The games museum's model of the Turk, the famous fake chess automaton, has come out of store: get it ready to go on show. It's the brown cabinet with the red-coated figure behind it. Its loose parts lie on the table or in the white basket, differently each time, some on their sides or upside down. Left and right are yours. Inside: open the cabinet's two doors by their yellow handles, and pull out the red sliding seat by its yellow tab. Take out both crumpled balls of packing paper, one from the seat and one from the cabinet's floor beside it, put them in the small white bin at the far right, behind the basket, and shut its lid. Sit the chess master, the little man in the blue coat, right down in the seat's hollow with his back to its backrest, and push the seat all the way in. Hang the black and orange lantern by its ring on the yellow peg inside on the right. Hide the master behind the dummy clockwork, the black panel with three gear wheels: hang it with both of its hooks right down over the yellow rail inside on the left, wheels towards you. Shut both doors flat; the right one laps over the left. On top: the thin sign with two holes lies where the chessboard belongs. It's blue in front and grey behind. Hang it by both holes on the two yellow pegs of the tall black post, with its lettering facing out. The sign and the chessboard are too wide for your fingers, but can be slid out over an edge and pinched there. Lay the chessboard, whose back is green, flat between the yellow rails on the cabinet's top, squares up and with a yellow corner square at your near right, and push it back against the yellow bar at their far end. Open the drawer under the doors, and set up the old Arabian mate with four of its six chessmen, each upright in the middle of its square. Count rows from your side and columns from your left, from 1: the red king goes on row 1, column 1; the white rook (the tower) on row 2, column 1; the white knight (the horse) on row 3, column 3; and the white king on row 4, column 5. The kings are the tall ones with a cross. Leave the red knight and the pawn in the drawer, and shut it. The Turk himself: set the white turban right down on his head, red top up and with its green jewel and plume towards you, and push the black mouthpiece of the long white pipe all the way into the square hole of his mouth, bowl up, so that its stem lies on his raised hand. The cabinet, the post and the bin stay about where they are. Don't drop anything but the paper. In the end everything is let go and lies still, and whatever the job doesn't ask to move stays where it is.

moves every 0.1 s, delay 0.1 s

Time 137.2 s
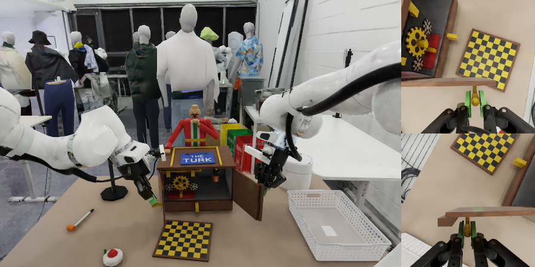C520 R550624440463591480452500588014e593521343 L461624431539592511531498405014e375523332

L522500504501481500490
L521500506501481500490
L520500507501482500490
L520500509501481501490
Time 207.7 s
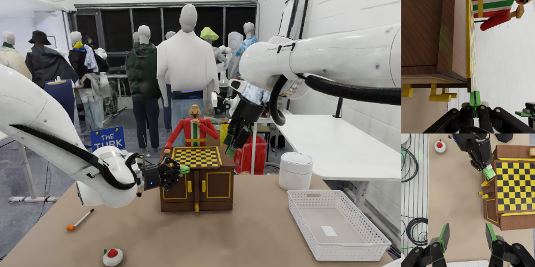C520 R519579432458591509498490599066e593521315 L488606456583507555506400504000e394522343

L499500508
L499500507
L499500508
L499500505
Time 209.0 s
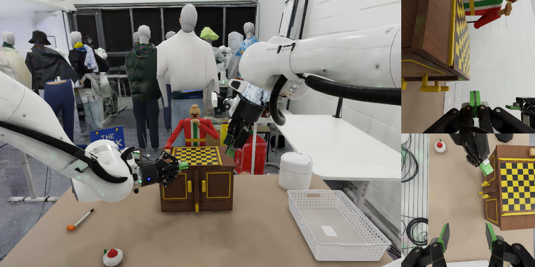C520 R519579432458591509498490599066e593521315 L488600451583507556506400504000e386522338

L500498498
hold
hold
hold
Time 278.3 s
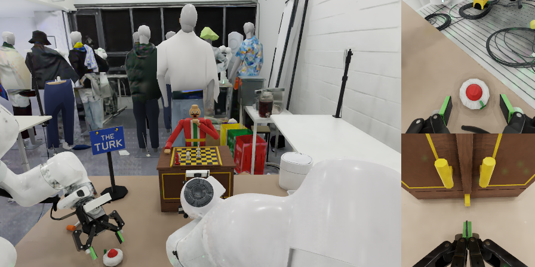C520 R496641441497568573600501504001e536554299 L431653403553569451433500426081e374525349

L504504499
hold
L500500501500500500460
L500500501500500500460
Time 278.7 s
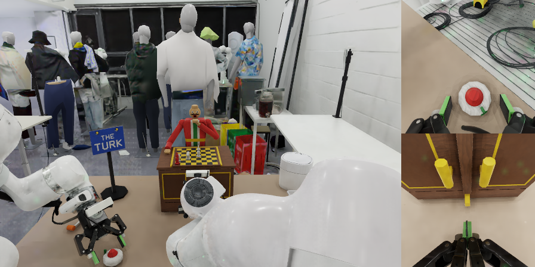C520 R496641441497568573600501504001e536554299 L432655402553569452433500426080e374526349

L500500501500500500460
L500500501500500500460
L500500500500500500460
L500500500500500500460
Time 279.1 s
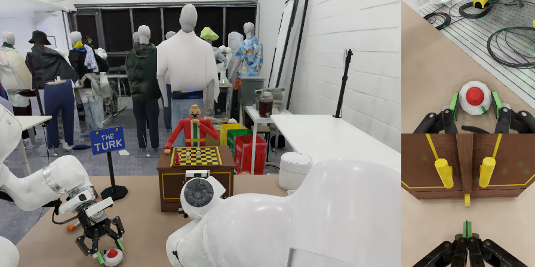C520 R496641441497568573600501503001e536554299 L432655402553569452433500426056e374526350

L500500500500500500460
L500500500500500500460
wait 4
L500489500
L500478500
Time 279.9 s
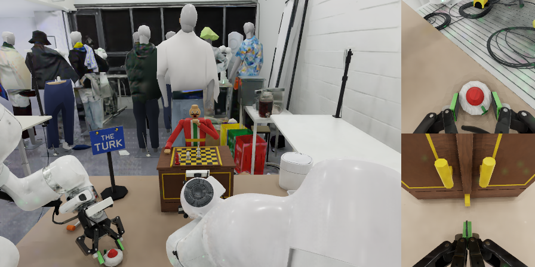C520 R496641441497568573600501503001e536554299 L432654402553569452433500426056e373526349

L499463500
L499456500
L498471500
L498493499
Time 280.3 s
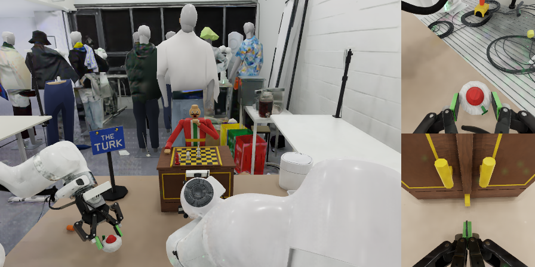C520 R496641441497568573600501503001e536554299 L432640403554569452433501426056e366526341

L501506498
L502501501
L499498501
hold
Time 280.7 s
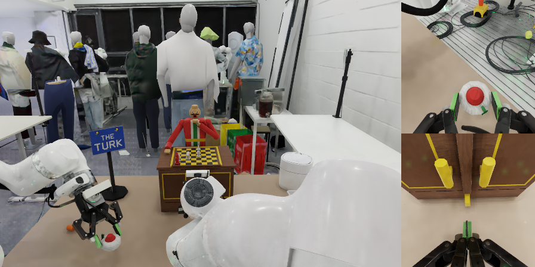C520 R496641441497568573600501503001e536554299 L432640402553569452433500426056e365526340

hold
hold
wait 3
L506482515500495500490
L512463529500490500490
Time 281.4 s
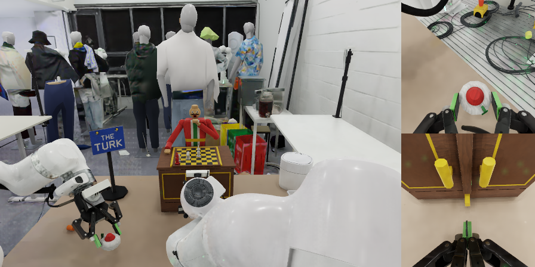C520 R496641441497568573600501503001e536554299 L432639403554569452434500425056e364526339

L515451536499488500490
L514455532498488500490
L517459534499487500490
L519459535499486500490
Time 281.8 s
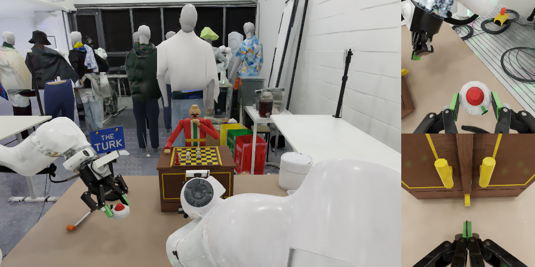C520 R496641441497568573600501503001e536554299 L439619419562569464450499413056e363527337

L520461537500484500490
L521464538500483500490
L523466539500483501490
L524467540500483501490
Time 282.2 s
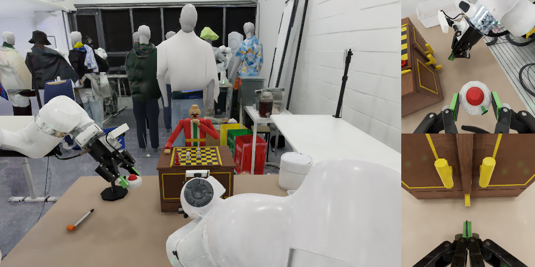C520 R496641441497568573600501503001e536554299 L446605433569569478470499404056e365526337

L525467541500481501490
L525468540500481500490
L524468540500481500490
L524468541500481501490
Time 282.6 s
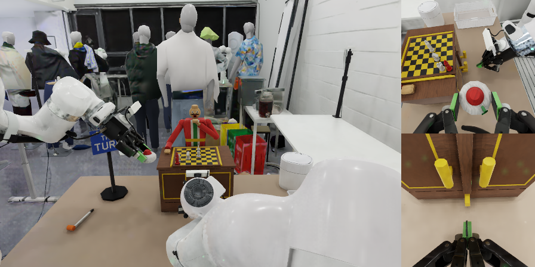C520 R496641441497568573600501503001e536554299 L456590450572570498498499400056e372524339

L525468541500481501490
L524468541500481501490
L523468541500481501490
L524468541500481501490
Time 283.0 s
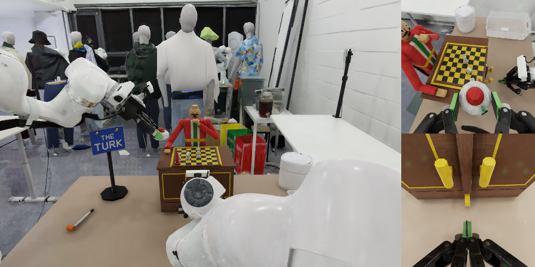C520 R496641441497568573600501503001e536554299 L466576468568571518527499404056e383523342

L524468542500480501490
L524470543500480501490
L525471543500480501490
L526474544500479501490
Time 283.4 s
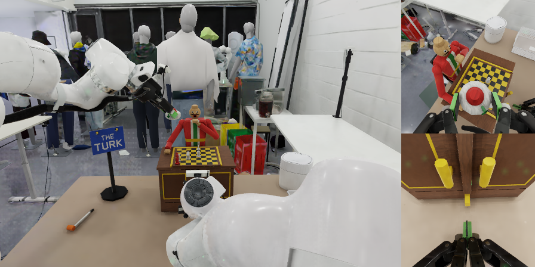C520 R496641441497568573600501503001e536554299 L476563485560571537554499416056e399524348

L527479546501478502490
L529483548501478501490
L529491549501479501490
L530497549502480501490
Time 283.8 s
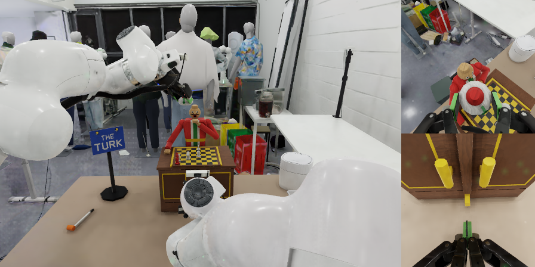C520 R496641441497568573600501503001e536554299 L488555507542570557581500441056e420534359

L520502537501487500490
L510503526500495500490
L500501516
L503501512500499500490
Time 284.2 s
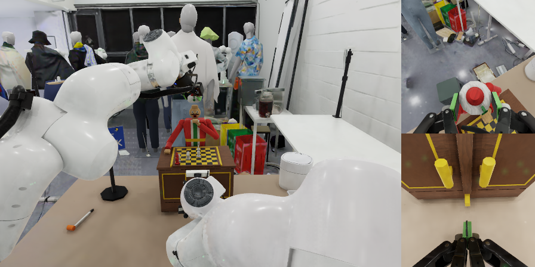C520 R496641441497568573600501503001e536554299 L493556518534570563587501451056e431545370

L507503506
L505502502
hold
hold
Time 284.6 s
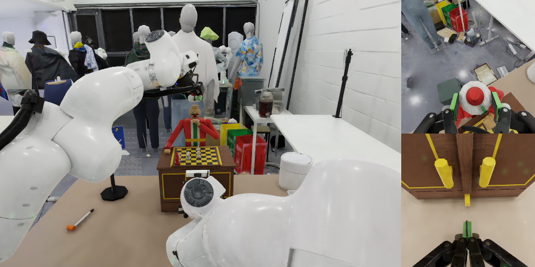C520 R496641441497568573600501503001e536554299 L494556521534570563588501453056e431548373

L503502499
L502501500
hold
hold
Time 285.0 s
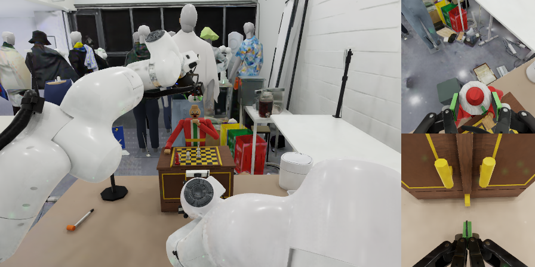C520 R496641441497568573600501503001e536554299 L494556521534570563588501452056e431548373

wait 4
L499507501
L499513502
L500514502
L501510500
L501508499
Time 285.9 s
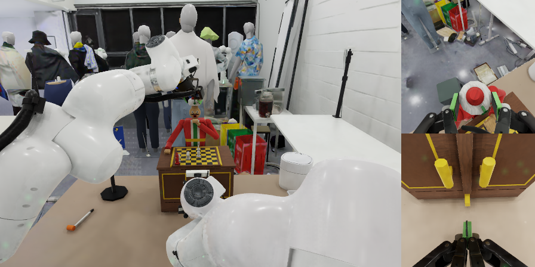C520 R496641441497568573600501503001e536554299 L494561522534570563588501452056e432548373

L500508499
L500509499
L500510500
L500508500
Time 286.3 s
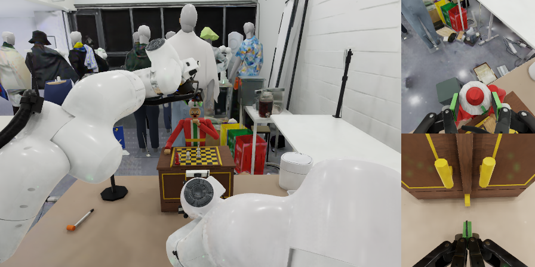C520 R496641441497568573600501503001e536554299 L494563521534570563588501452056e432547372

L500502500
L500502500500500501516
L500502500500500501516
L500502500500500500516
